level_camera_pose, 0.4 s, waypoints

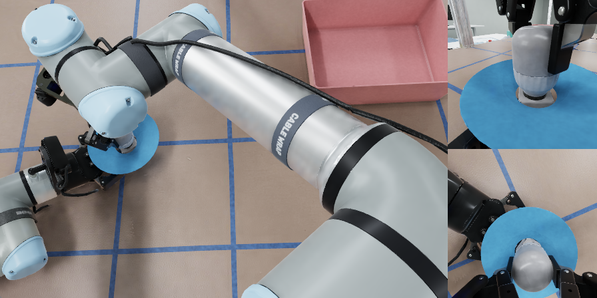R -247 702 350, 0 100 0, 36 0 93, 50. L -245 777 349, 83 26 50, 52 0 -86, 42. Camera 798, -4 91 40, 100 4 0
R438676337500600500536500593050 L439694337583526550552500414042

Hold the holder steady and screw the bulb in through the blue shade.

R438676337500600500542500591009 L439694337583526550552500414002
